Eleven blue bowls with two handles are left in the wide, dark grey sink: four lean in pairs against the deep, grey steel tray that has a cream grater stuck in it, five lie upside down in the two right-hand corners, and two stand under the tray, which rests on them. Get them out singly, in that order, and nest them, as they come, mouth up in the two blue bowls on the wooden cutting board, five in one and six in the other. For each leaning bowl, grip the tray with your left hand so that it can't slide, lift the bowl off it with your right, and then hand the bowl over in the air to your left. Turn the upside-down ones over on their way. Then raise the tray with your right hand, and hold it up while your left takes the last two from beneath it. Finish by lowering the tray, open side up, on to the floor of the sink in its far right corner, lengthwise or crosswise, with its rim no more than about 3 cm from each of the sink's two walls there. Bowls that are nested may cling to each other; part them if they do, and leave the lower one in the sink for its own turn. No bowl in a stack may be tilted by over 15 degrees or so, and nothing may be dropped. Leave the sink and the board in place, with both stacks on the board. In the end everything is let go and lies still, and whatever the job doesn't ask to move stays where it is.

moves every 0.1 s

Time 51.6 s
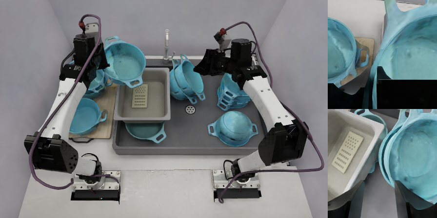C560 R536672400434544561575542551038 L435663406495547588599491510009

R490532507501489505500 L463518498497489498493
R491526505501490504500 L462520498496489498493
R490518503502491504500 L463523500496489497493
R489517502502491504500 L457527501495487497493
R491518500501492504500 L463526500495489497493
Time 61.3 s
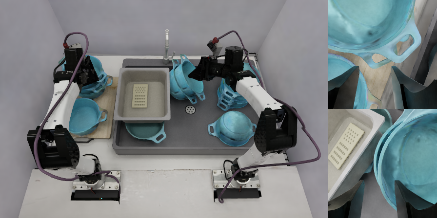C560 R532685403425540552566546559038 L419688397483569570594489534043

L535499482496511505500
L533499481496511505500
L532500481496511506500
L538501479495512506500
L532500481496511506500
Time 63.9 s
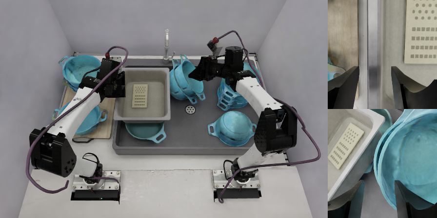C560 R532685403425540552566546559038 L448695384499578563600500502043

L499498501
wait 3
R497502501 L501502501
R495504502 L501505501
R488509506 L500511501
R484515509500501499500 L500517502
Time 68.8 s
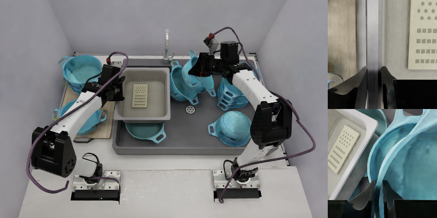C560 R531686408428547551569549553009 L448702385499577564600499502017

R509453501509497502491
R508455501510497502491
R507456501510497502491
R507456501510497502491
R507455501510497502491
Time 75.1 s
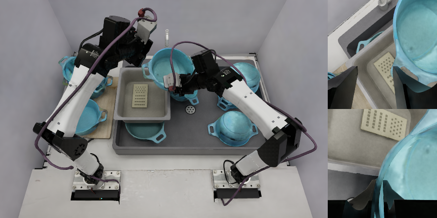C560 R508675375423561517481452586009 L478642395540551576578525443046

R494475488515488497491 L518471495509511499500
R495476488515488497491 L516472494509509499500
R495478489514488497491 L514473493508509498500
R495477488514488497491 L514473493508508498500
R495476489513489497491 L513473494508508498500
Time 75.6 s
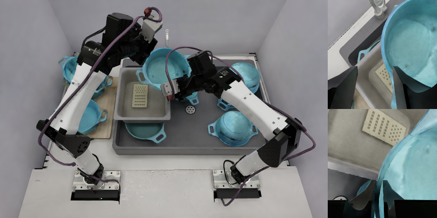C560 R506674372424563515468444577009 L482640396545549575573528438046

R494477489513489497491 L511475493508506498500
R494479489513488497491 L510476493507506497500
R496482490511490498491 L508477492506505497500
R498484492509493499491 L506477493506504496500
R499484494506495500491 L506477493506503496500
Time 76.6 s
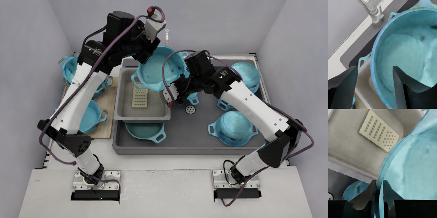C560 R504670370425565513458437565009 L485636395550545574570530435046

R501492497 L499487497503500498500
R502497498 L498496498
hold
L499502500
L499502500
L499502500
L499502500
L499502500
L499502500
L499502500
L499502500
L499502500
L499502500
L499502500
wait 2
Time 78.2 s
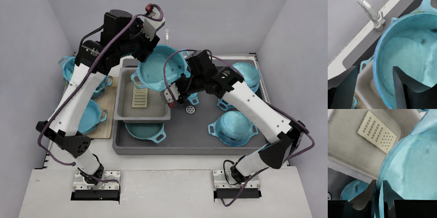C560 R504668369424564514458436564009 L485633395551543575570531435046

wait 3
L501503502
L501506504
L502514509500498500500
L503522514
L504529519500497499500
L505528522501497498500
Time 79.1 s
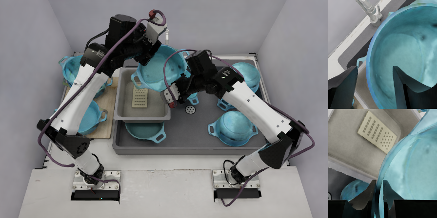C560 R504668369424564514458436564009 L486640396550546573569530434046

L503521522503497497500
L501514521504497496500
L499506518505497496500
L499502514504497496500
L499498510504498496500
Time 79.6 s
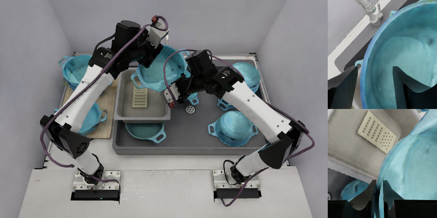C560 R504668369424564514458436564009 L487649401549546574570530435046

L498498508503498497500
L497500506502498497500
L497501505501498498500
L497501505501498498500
L497501504
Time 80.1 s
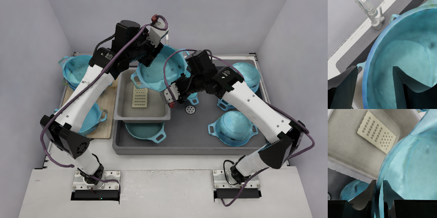C560 R504668369424564514458436564009 L488648403549544575571530436046

L497501503
L498500502
L499498501501499499460
L500497500501500499460
L500499500500500500465
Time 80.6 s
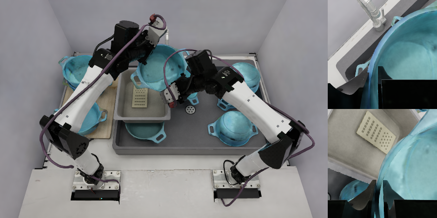C560 R504668369424564514458436564009 L487648403549542576572529438011

L499501499500500500490
L499501499500501501491
L499501499500501501491
hold
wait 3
R500501499500500500522
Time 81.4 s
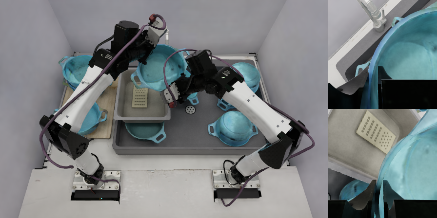C560 R504668369424564514458436564009 L487648404549542577573529438011

R500501499500500500522
R500501499500500500521
R502504498 L502499499500500500492
R503505497 L504496500501500498492
R503505497 L504496500501500498492
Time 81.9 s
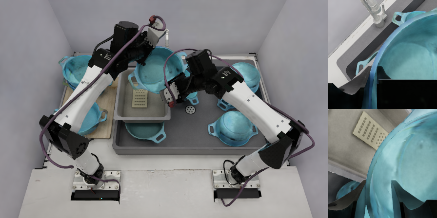C560 R503667370423562515459434563030 L486649403548545576572530437009

R503504497 L504495500
R503504497 L504495500
R503502497 L503495501
R504500496 L502495501
R505498495 L502495501
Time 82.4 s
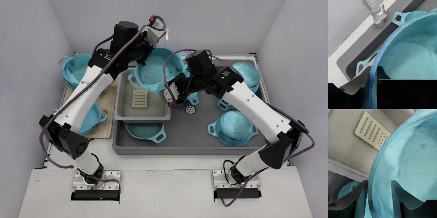C560 R504668369424563514458435564030 L486649403548545576572530437009

R509489490499500499508 L502495501
R513482487499500499508 L502495501
R518473482498502500507 L499496502501499498492
R521465480497504502500 L497497502501498498492
R522467479493508504500 L487499502500493497492
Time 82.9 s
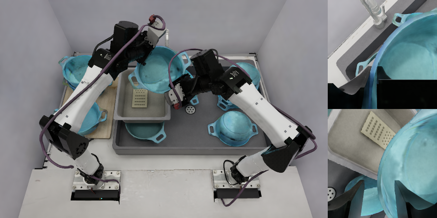C560 R508662364424564514458436565038 L486649403548544576572529438009

R523474479488512505500 L477502502499489496492
R521485483483515506500 L463506502497484495492
R518492488480517506500 L451508505497478494492
R512495492483514506500 L454506508498480495492
R508498494483514507500 L453508508498478495492
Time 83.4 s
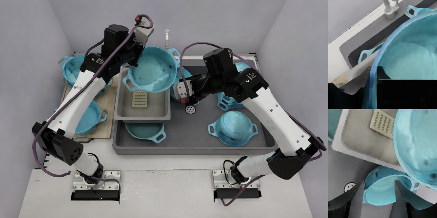C560 R516658360424563518473445579038 L475650403538543582583523449009

R506499495483515509500 L454509508497478495492
R505500495485513508500 L459509507497480495492
R503504499484514509500 L454510506497478495492
R501505504484514511500 L451510505497476494492
R499505507486513510500 L458510503497479495492
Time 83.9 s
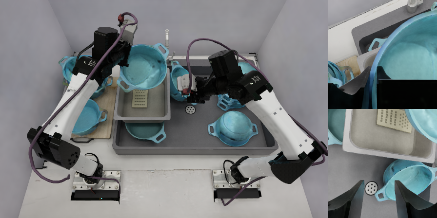C560 R520660359424562521491459591038 L461653404523544587593516467009

R498508511486514511500 L454510504498477495492
R496508514486514513500 L451511503498476494492
R496507513489512512500 L458512503498479495492
R497510518488513513500 L453511503498477495492
R495511522489514514500 L452510503498476494492
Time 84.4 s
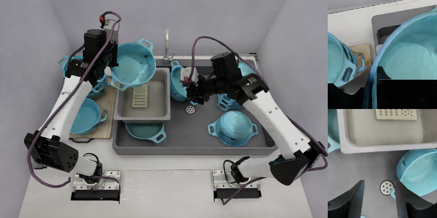C560 R522667364423559525511474596038 L448656404506545589599509489009

R494508519491511513500 L460510502498479495492
R495513525491512514500 L456511501498477495492
R493514529491513516500 L455512500498476495492
R494514527492511514500 L460512499498479495492
R494517531491511514500 L456512498498478495492
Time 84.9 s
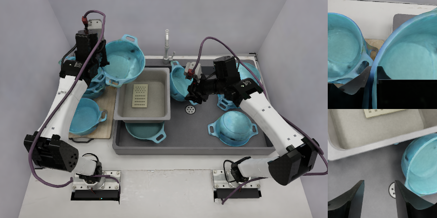C560 R524676371422555532530488595038 L435658405489547588599501512009

R492517534492510515500 L456513498498477495492
R493519532492509514500 L460512497498479496492
R495524534492510514500 L456514497498477496492
R495523535493510514500 L454516497497475495492
R494517531495508513500 L459517497497478496492
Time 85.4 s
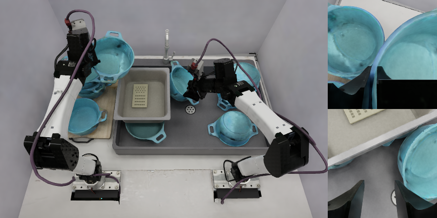C560 R524687381421549537544502590038 L422659405473547584594494533009

R496519533495508513500 L456519497496475495492
R496520534495508513500 L453523498495474495492
R496514527497506511500 L462523499494478496492
R496515527497505510500 L457525499494476496492
R496513525498505510500 L455522498495474495492
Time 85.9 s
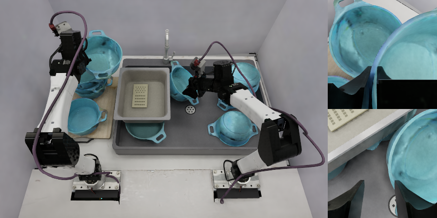C560 R525695390421545542552513584038 L410664404458550576584488554009

R496510523499504510500 L449519498497471494492
R498512520498504508500 L444517498497467494492
R497505513499501507500 L446516498498468495492
R496499510500500505500 L452516498498470495492
R496498506501499504500 L462514496498476497492
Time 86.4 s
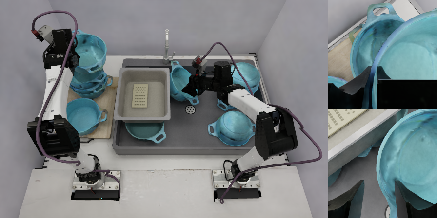C560 R525698394421542545555517582038 L394669406442554561562481576009

R496500505500499503500 L468516494497480498492
R496500504500499503500 L474517494497484499492
R497501504500499503500 L477517494497486500492
R497501503 L478517495496487500492
R499501503 L481519495496489501492
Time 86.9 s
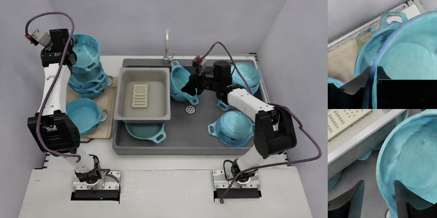C560 R524698395420540544554518582038 L389672405437555554552478583009

L483520495495491501492
L485520494495492502492
L485522494495492502492
L485525494495493502492
L486521495495493502492
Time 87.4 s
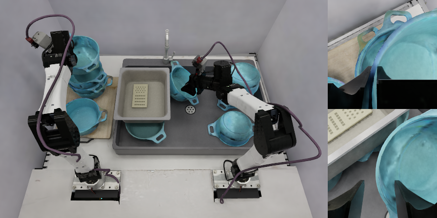C560 R524698396419539544554519582038 L389674405436556553550478584009

L486516495496493503492
L487512496496494503492
L487512496496494503492
L487513495495494502492
L487513494495494502492
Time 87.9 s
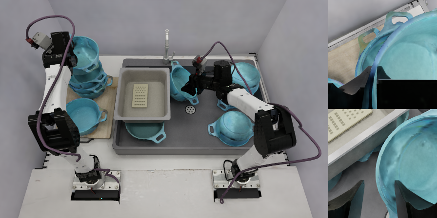C560 R524698396419539544554519582038 L388675405435556552548478585009

L489513495495494502492
L492510495496496502492
L496507496497498501492
L499503497
hold
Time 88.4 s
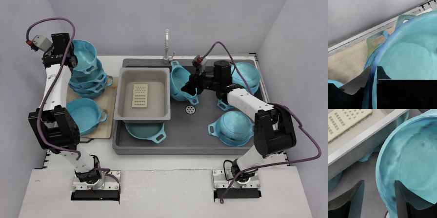C560 R524698396419539544554519582038 L385679404432556547545482588009

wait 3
L501503499500500499492
L501506499500500498492
L501513499500500496492
L501520499500500495492
L502524500500501495492
L504523503502502495492
L505516507504503496492
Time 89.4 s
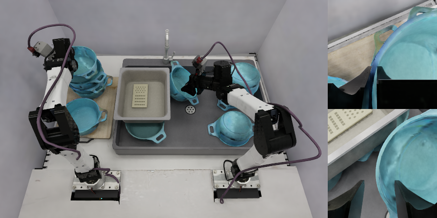C560 R524698396419539544554519582038 L384686402432560543542484589009

L505511508505503497492
L504510505503502498492
L503510503502502498492
L503508502502502498492
L503508502
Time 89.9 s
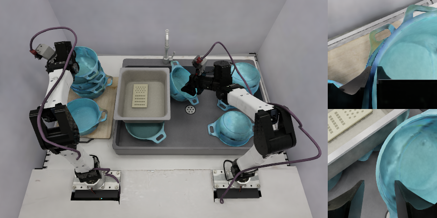C560 R524698396419539544554519582038 L384689404433559545543481588009

L503506501
L503505500
L503504500
L504504500
L504504500500502498525
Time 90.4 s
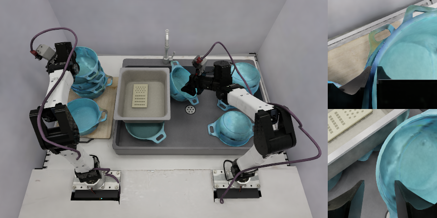C560 R524698396419539544554519582038 L384690404433558546543480588009

L504504500500502498525
L503503499500502498523
L503503498
L503502498
L502500498
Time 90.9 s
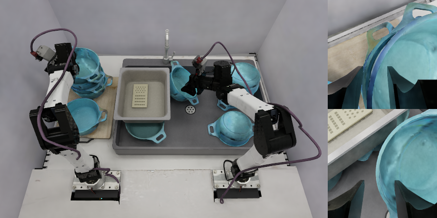C560 R524698396419539544554519582038 L385691404435559547543478588033

L502499498
L501499498
L501499498
L500496497
L500494497
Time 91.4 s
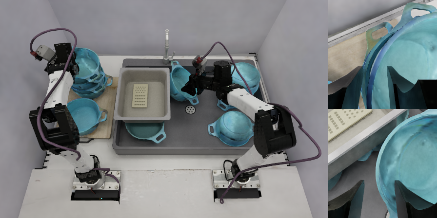C560 R524698396419539544554519582038 L385690404435559547543478587033

L499483495498500500510
L498472493498500500510
L503458491498503501508
L507449490499506501500
L519454486496512501500
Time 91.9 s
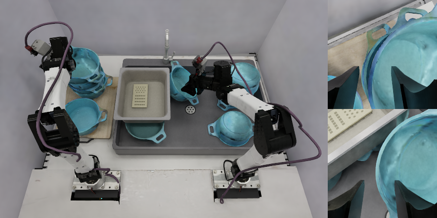C560 R524698396419539544554519582038 L386680402436559549545478587043

L530463484493517502500
L542478484490522502500
L550489486489526502500
L541495491491522501500
L540498491491522502500
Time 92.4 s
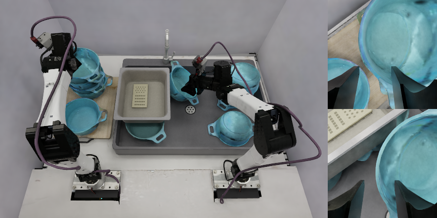C560 R524698396419539544554519582038 L399671397447562558563483575043

L541502490491522502500
L536505492491519502500
L541509490491522502500
L541513488490522503500
L535515490491519503500
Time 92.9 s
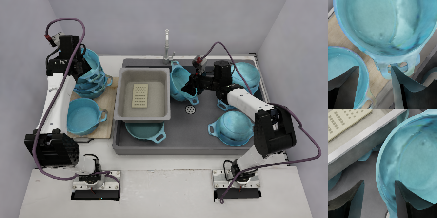C560 R524698396419539544554519582038 L410671395459565564577487562043

L540516490491521503500
L540518490491522503500
L535517491492519502500
L539519490492521502500
L539521490492521503500
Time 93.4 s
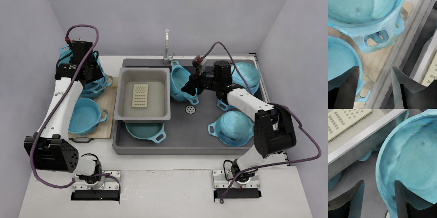C560 R524698396419539544554519582038 L425676391474570567591493542043

L536521491493520503500
L538523492494521503500
L537523493495520502500
L536522495496519502500
L534520498497518502500
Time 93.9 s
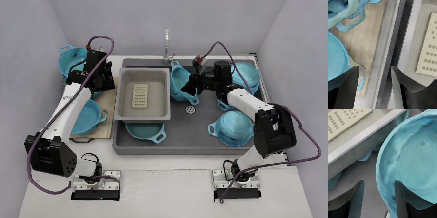C560 R524698396419539544554519582038 L437685386488575564598498521043

L528517501499515501500
L524516502499513501500
L520514502500511501500
L518510503501509501500
L515509503501508501500
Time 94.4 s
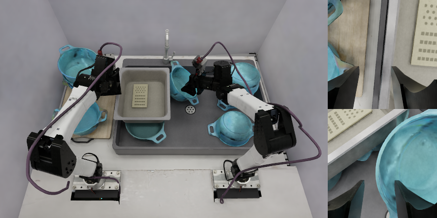C560 R524698396419539544554519582038 L444692384494577563600499509043

L513507504501507500500
L512507504501506500500
L512507504501506500500
L512508503501506500500
L511507503501505500500
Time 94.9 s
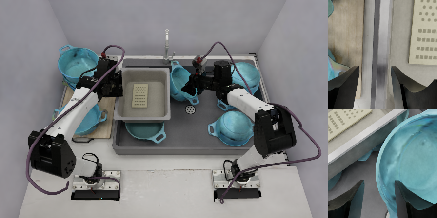C560 R524698396419539544554519582038 L446694384497578563600499506043

L509504503501504500500
L508501504501504500500
L508500504501504500500
L507500504501504501500
L507500504501503501500
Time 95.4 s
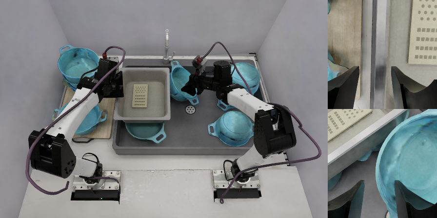C560 R524699396419539544554519582038 L446695384498577563600499504043

L506500503
L504501503
L502501502
L500501502
L500502502
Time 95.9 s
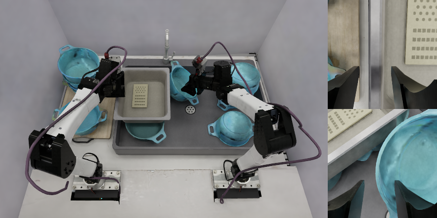C560 R524699396419539544554519582038 L448695385499577564600500502043

L500502501
hold
hold
hold
L500498501
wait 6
L500498501
hold
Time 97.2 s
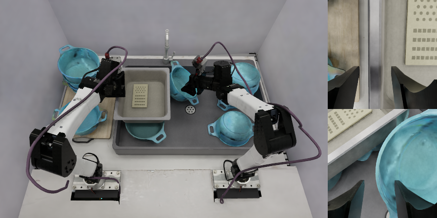C560 R524699396419539544554519582038 L448695385499577564600500502043

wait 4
R497502501 L499503499
R495504502 L499505499
R489511504 L499512499
R485517508499500500500 L499518499
R478522510 L498524499
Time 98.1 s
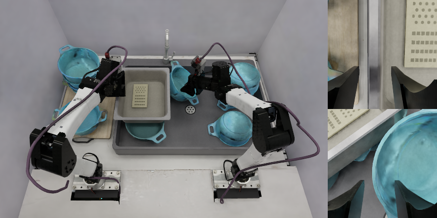C560 R524701397420540545555519581038 L448695386499576565600499502043

R472524510 L497529497499500500500
R473519511 L497524497
R476513512503501502500 L498518498
R481506512504501502500 L499512498
R485501511504501502500 L498510498
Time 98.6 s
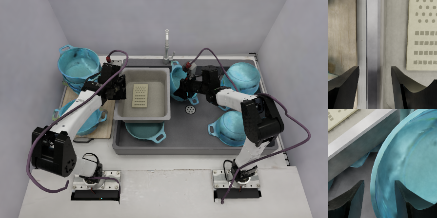C560 R516712399420543543555521581038 L448700386499576565600499502043

R488497508504501502500 L497510496
R491494507504501502500 L497511495
R492492505503500502500 L497511495
R493493504503500502500 L497511495
R493494503 L497509495498500500460
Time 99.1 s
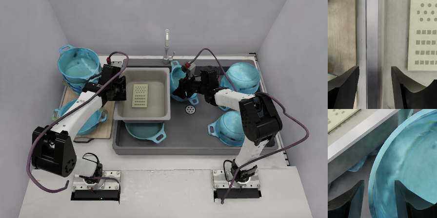C560 R515712400420542544555521581038 L448703385499577564600500502037

R493494503 L499503497499501500460
R493495503 L500499500500501499470
R495497502 L499499500500501500484
R497497502 L499499500500501500484
R499497503 L499499499500501500484
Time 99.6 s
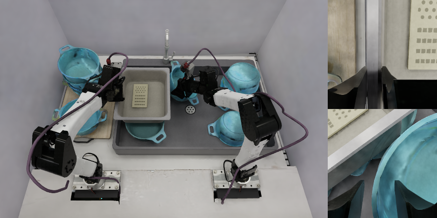C560 R513712400420540544555520581038 L448703385500577564600499502018

R500497502501500500461
R500497502501500500461
R500497502501500500473
R501497502500500500490
R500498502500500500490
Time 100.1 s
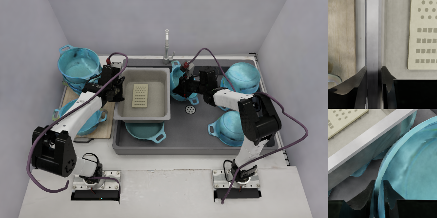C560 R513712400420540544555520581011 L448703385500577564600498502018

R500498501500500500490
R501498501
R501498501
R501498501
hold
